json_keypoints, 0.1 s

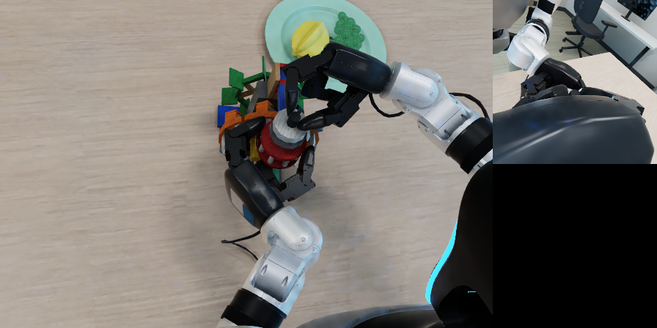R 297 36 230, -67 65 -36, 52 75 41, 14, tips -31 74 131, -33 95 124, -59 42 53. L 298 37 177, 80 -54 24, 57 82 -3, 61, tips 29 47 120, 30 118 123, 54 44 49. Camera 6 210 728, 41 -20 -89, -6 -98 19
{"right": {"points": [377.7, -42.1, 273.2, 288.7, 23.3, 223.4, 306.3, 49.1, 237.5], "thumb": [-31.4, 74.4, 131.5], "index": [-32.9, 94.8, 124.1], "middle": [-59.2, 42.2, 53.2]}, "left": {"points": [201.3, 102.4, 148.8, 320.9, 70.6, 176.0, 274.7, 3.6, 178.5], "thumb": [29.0, 47.4, 119.7], "index": [30.4, 117.9, 122.9], "middle": [54.4, 44.3, 48.7]}}

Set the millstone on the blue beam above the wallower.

{"right": {"points": [377.7, -42.2, 271.1, 292.2, 28.6, 224.4, 302.6, 43.6, 232.5], "thumb": [-31.7, 74.8, 131.3], "index": [-32.8, 94.4, 124.0]}, "left": {"points": [202.1, 101.9, 148.2, 326.5, 76.7, 174.4, 270.7, -3.9, 178.5], "thumb": [29.4, 45.0, 119.5], "index": [30.8, 119.9, 122.9]}}
